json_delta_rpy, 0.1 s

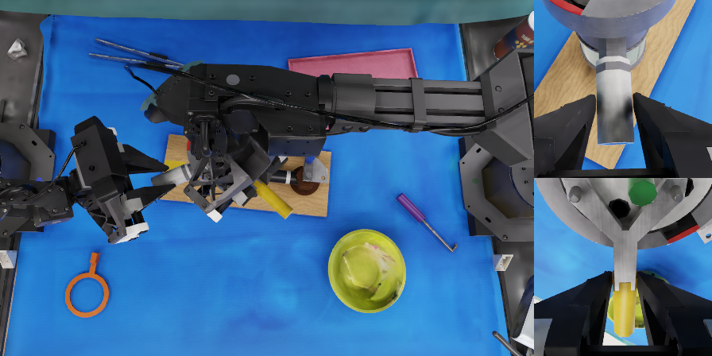R -34 6 184, -15 -20 -97, 74 -67 2, 17. L -19 143 139, 28 -68 -68, -92 -38 0, 24. Camera -129 7 668, 21 -3 -98, 1 -100 3

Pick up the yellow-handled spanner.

{"right": {"position": {"x": 3.5, "y": -2.7, "z": 0.3}, "rotation": {"roll": -0.2, "pitch": 0.3, "yaw": 3.4}, "grip": 0.00}, "left": {"grip": 0.00}}
